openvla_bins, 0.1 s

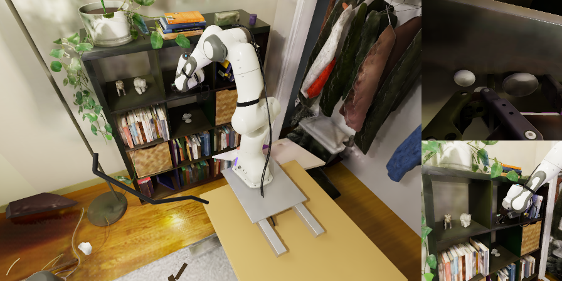R -221 -351 1569, -28 33 90, -83 39 -40, 58. Camera 1211, 0 -71 -70

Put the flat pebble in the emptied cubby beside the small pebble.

131 125 120 128 128 128 168
